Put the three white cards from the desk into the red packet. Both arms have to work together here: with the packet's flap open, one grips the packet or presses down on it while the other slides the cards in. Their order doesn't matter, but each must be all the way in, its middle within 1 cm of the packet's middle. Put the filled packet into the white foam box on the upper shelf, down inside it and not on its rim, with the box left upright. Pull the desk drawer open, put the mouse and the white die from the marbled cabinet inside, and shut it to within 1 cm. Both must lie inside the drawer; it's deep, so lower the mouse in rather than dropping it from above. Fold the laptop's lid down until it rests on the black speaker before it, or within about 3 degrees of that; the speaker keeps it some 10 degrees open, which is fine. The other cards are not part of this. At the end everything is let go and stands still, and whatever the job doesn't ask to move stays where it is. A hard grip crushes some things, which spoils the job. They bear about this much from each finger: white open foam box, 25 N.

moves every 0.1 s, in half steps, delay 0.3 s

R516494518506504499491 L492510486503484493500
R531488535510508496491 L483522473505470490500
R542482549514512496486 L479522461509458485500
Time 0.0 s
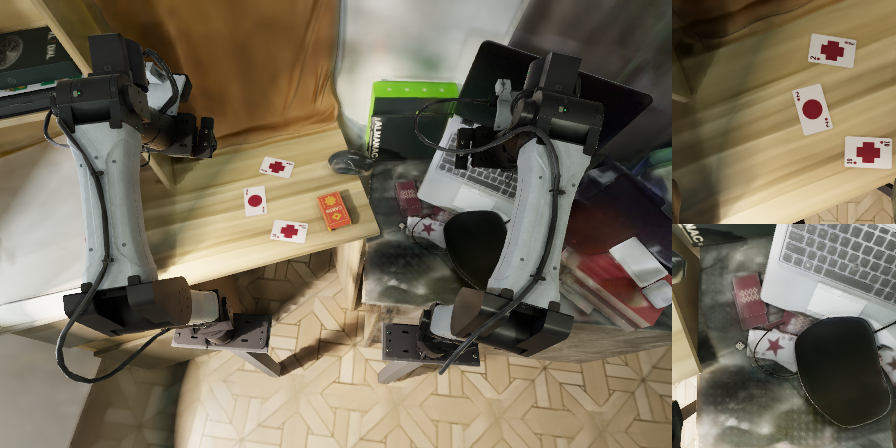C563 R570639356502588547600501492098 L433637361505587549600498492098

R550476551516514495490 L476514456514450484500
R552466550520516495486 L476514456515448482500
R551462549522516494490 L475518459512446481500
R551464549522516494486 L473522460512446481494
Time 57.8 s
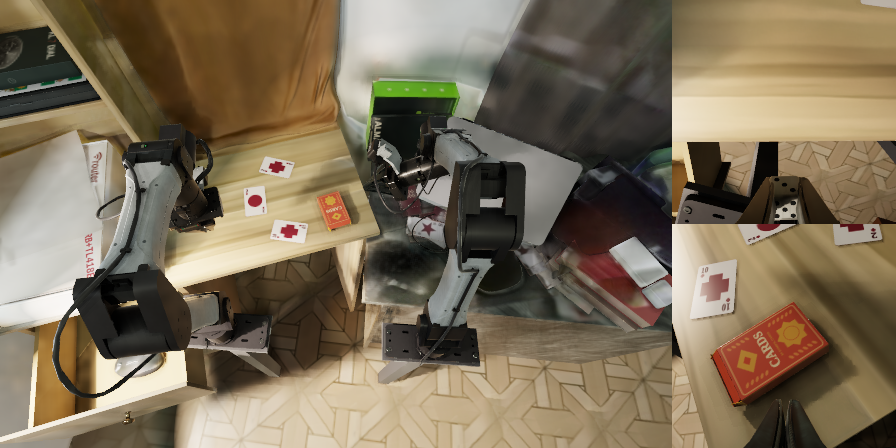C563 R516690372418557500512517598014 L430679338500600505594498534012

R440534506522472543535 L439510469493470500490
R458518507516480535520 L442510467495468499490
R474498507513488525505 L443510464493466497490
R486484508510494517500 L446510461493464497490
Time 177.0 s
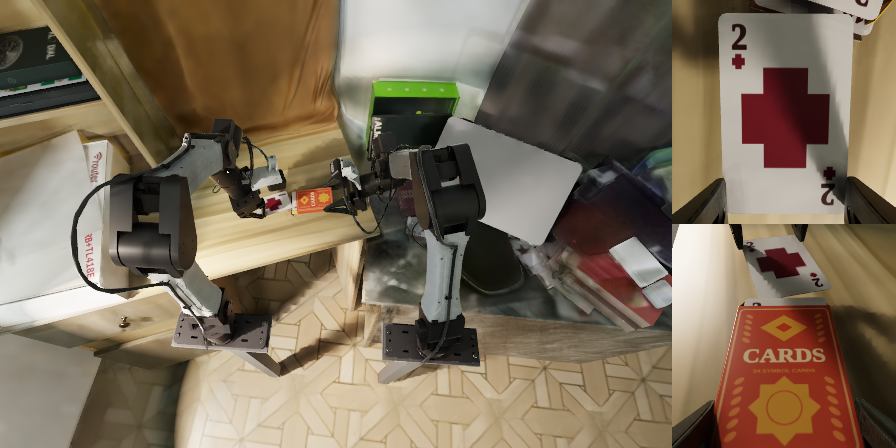C563 R494702371409540489489504599063 L454701364527596505539494408055

L514514496495500508500
L514516496495500508500
L512516497495498508500
L504516491495498508500
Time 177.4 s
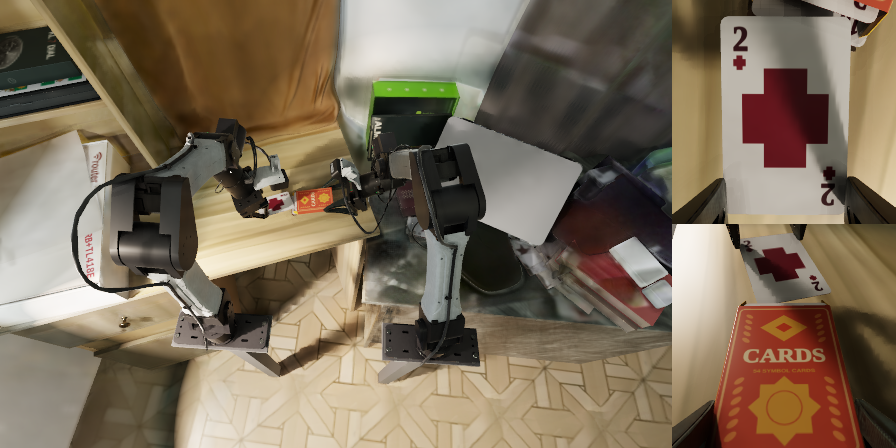C563 R494702371409541489489504599063 L457701364527596504540493408055

R499496498 L503516486494498506500
R499496498 L503516482496500505500
R499496498 L504514476495500503500
R499496498 L504516476495502503500
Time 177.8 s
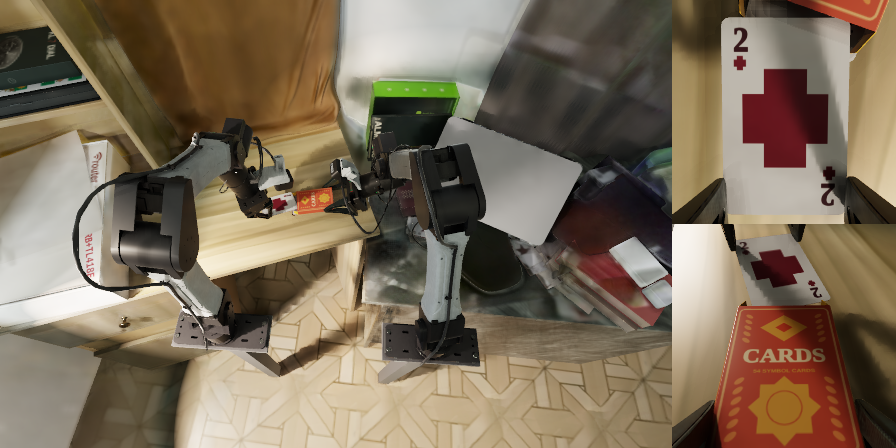C563 R494702371410542489490504599063 L458701364526597505540494409055

R499496498 L504520472492504502500
R499496498 L503522475492508502500
R499496498 L503524477492512502500
R499496498 L503524482492516502500
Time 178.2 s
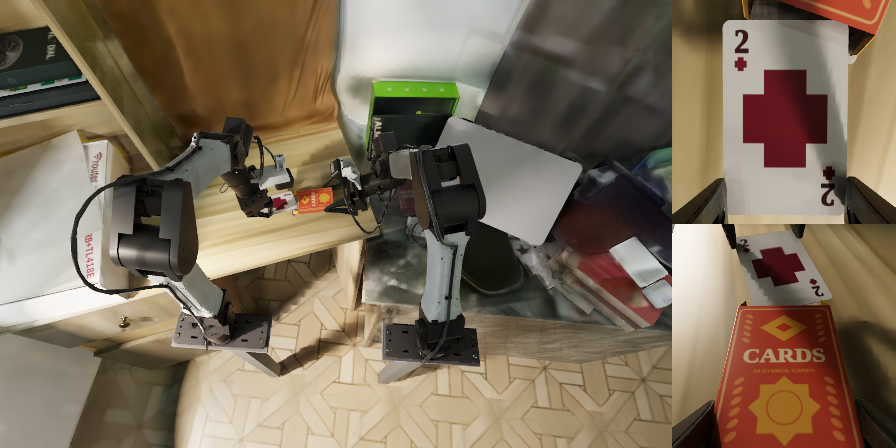C563 R494702371410541489490504599063 L458700364525597506541495409055

R499496498 L502524485492520502500
L504524488492522502500
L504524491491522501500
L506524494489524502500
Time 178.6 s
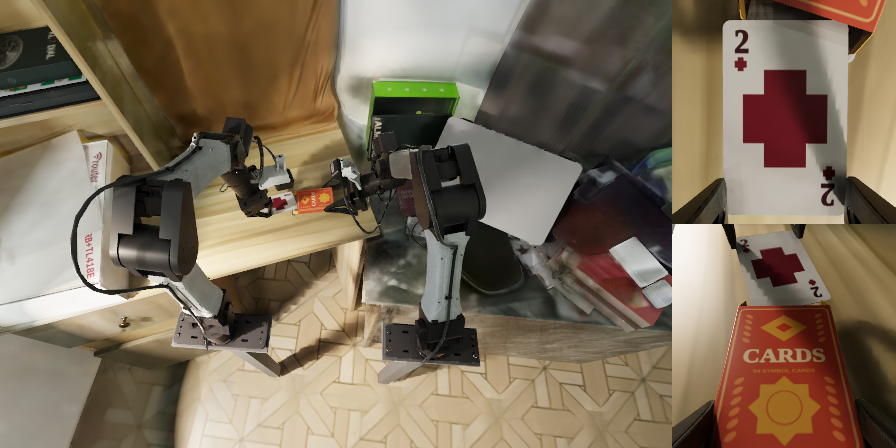C563 R494702371409541489490504599063 L458700364525597506537497407055

L507526496489524502500
L508526498491524501500
L511526498490524499500
L510526494490518499500
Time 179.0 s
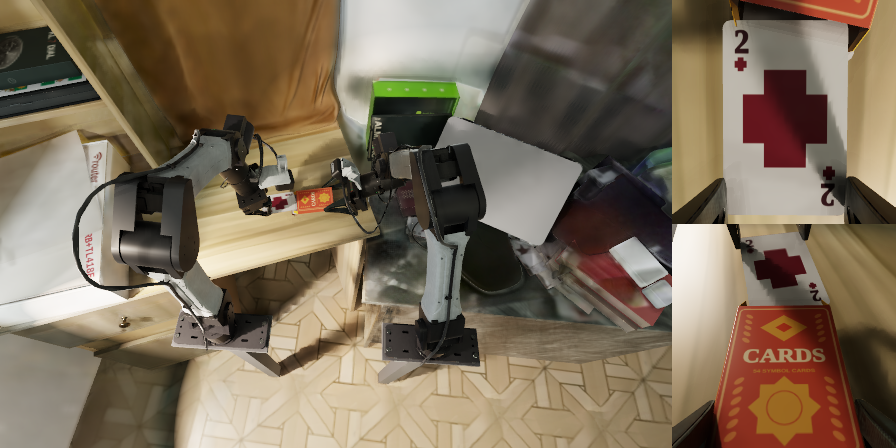C563 R494702371409540489489504599063 L458700366525597505528497404055

L503526489489512502500
L503526486489508502500
L503526486489508502500
L505526485489508502500
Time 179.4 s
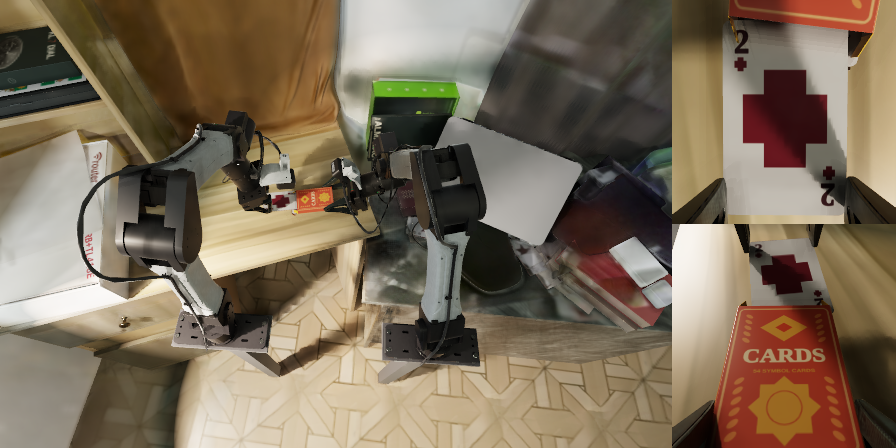C563 R494701371409539489489504599063 L459699367526597504521498402055

L505526485489506502500
L503522486489506502500
L503516489494504501500
L503510493
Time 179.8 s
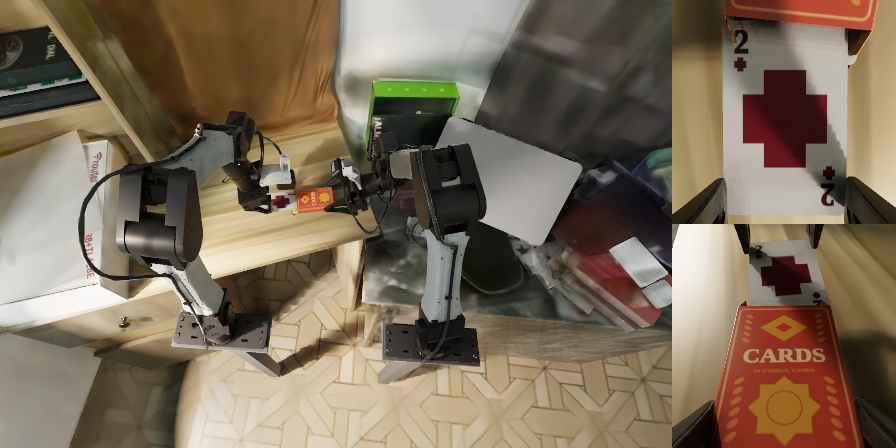C563 R494702371409540489489504599063 L459701367526597501520496402055

L501504495
L503504493
L501504495
L501504495
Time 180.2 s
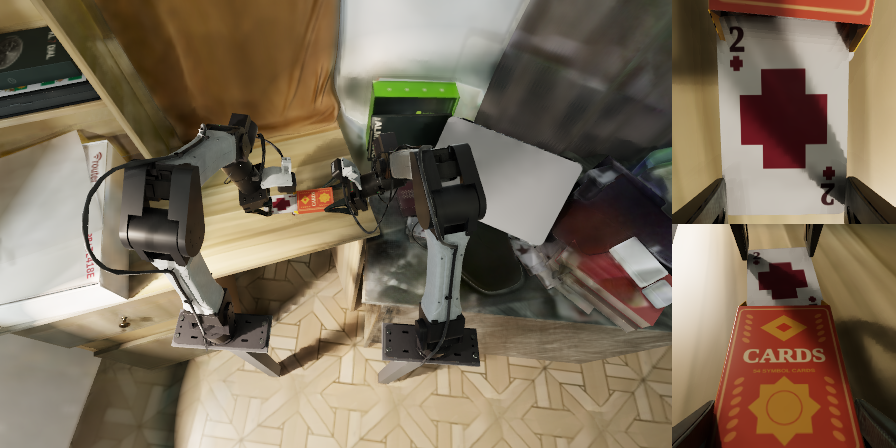C563 R494702371409540489490504599063 L459702366525597499519495402055

L501504495
L501504495
L501504495
L501504495
L501504495
L501504495
L500502496
L495502499
R505500504 L489502502
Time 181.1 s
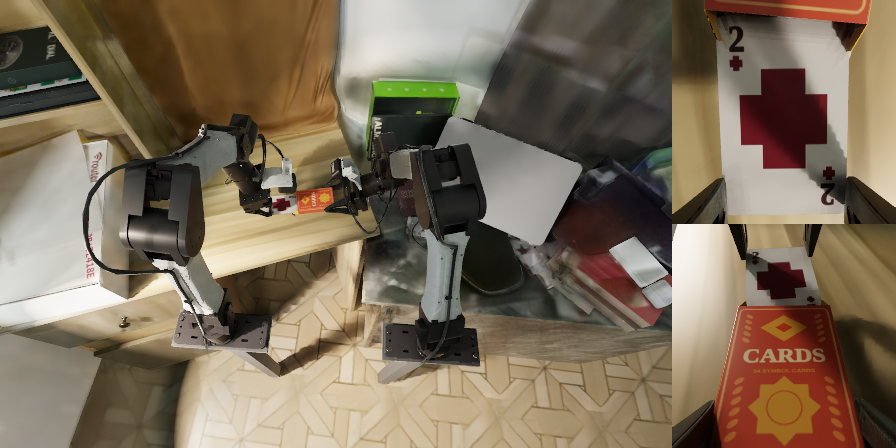C563 R494702371409540488489504599063 L460702366526597499517494402055

R505500504 L488502503
R505500504 L494500506499500503500
R502500503 L502500511499504503500
L512500516501506502500
L517496520502508503500
L527490521504508502500
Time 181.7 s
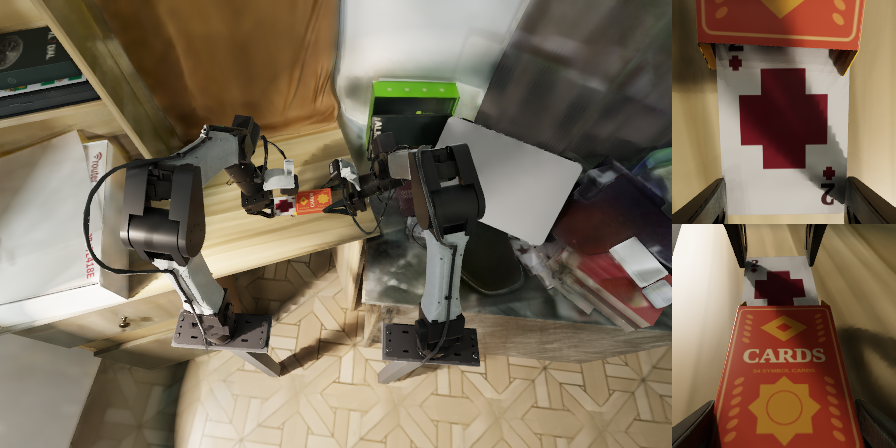C563 R493702371409540488488504599063 L461703365527596497516493402055

L532486522505506501500
L536486520505504501500
L538486519
L539486518
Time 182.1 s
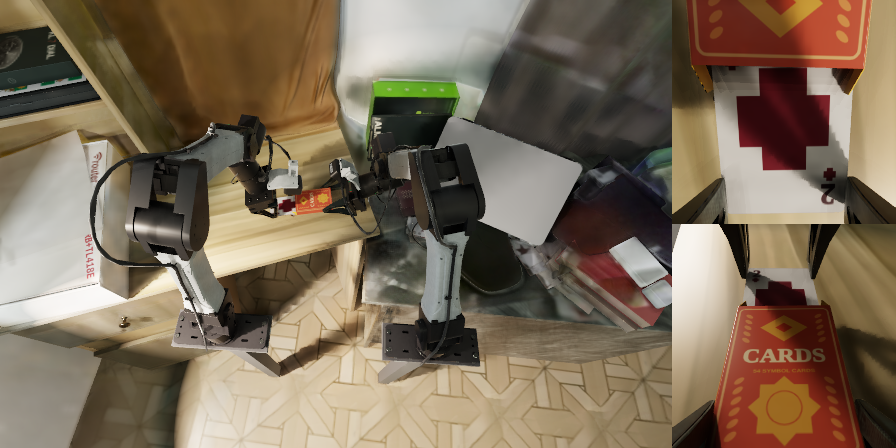C563 R493702371409540488488504599063 L463704366526597496513492401055

L539486518
L538486517
L537486515
L527486514
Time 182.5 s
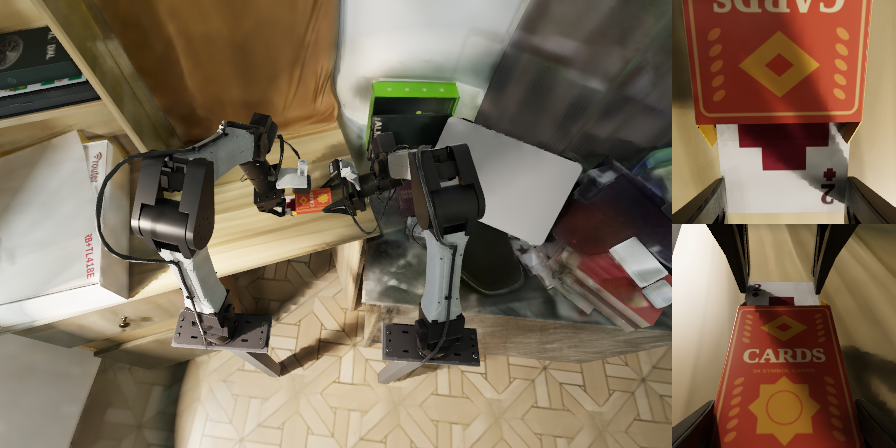C563 R493702371409540488488504599063 L468704367525597496510493401055

L520486514
L514486512
L514488512
L513486513503498498523
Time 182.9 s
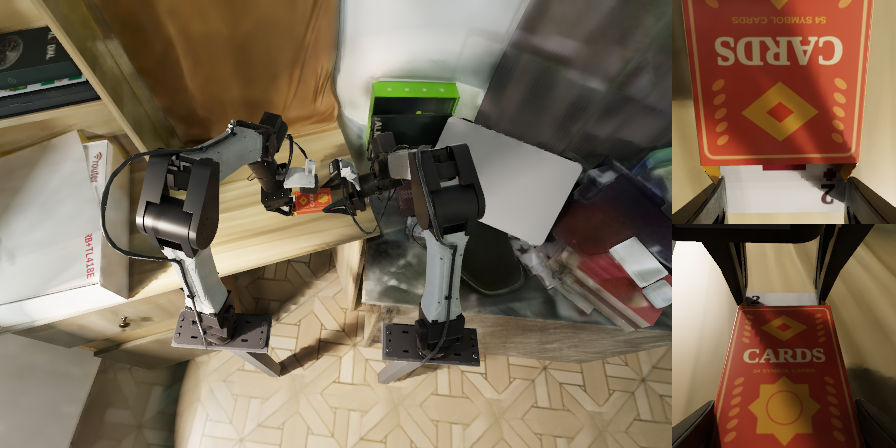C563 R493702371409540488488504599063 L471704368524597496511493401055

L513486513503498498523
L509488515503498498512
L502490515
L484498508505500492500
